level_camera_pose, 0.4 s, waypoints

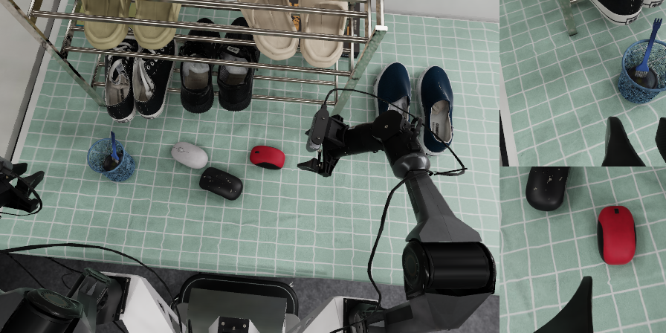R 141 738 272, -58 81 14, 28 4 96, 78. L -432 657 191, 19 74 64, 89 15 -44, 30. Camera 869, 1 95 30, 100 -1 0
R535684318442581514528504596078 L392664298519574564589515456030

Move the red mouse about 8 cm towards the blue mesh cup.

done
